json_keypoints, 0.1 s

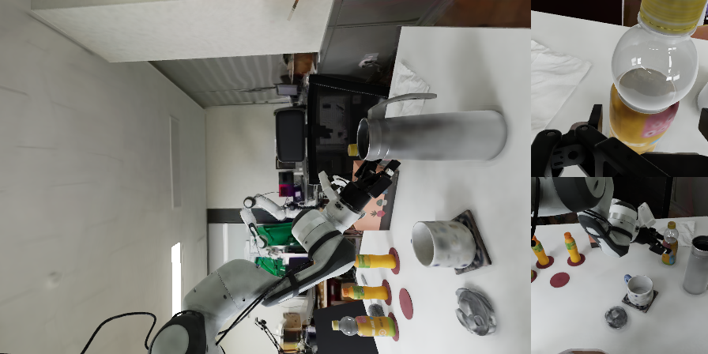R 694 -258 110, 21 -79 -57, -96 -27 2, 84. Camera 102 -614 386, 81 58 7, 5 6 -100
{"arm": {"points": [668.6, -162.8, 178.9, 744.6, -243.7, 109.5, 644.2, -272.2, 111.3]}}

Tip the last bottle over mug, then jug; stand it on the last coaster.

{"arm": {"points": [675.5, -172.6, 171.0, 753.9, -251.3, 101.9, 654.1, -282.1, 102.6]}}
